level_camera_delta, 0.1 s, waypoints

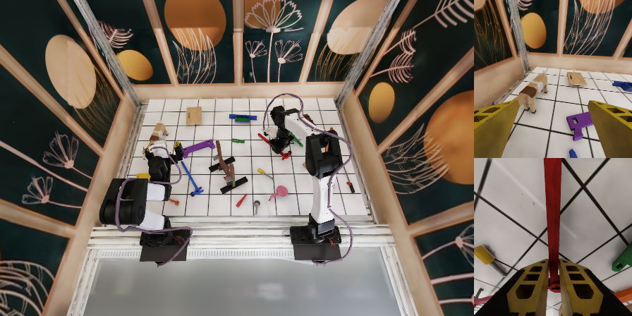R 191 902 572, 1 100 1, 74 -1 67, 11. L -329 810 542, -16 13 98, 99 -2 16, 93. Camera 951, -1 86 51, 100 1 0

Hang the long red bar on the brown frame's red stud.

R492481484496510499489 L500500500
